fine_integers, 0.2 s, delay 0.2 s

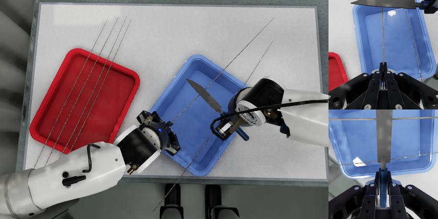R 371 -43 169, -3 9 -100, 72 -69 -8, 15. L 351 110 150, 31 -30 -90, -72 -70 -2, 4. Camera 290 113 837, 15 1 -99, 2 -100 -1
37117,-4268,16940,-28039,-11957,-34,1550,35088,10986,14953,26834,-11382,6258,400

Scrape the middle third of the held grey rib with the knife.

33295,-294,15978,-28077,-11943,-86,0,35101,10980,14965,26818,-11381,6282,170
